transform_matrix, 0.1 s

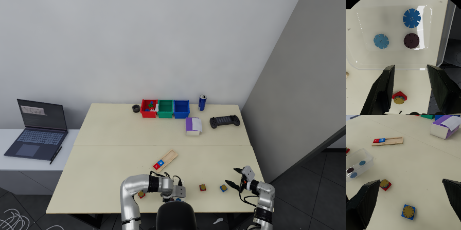R 289 -289 157, 60 68 -41, 71 -69 -11, 84. L 222 36 70, 4 0 -100, -100 6 -4, 44. Camera -48 17 1029, 65 -2 -76, -3 -100 0
right matrix: 0.362 0.711 0.603 0.289 0.230 -0.695 0.682 -0.289 0.903 -0.108 -0.415 0.157; gripper: 0.084
left matrix: -0.057 -0.998 0.038 0.222 -0.998 0.056 -0.005 0.036 0.003 -0.039 -0.999 0.070; gripper: 0.044

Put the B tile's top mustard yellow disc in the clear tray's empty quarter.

left matrix: -0.065 -0.997 0.048 0.232 -0.998 0.065 -0.010 0.072 0.007 -0.049 -0.999 0.070; gripper: 0.045
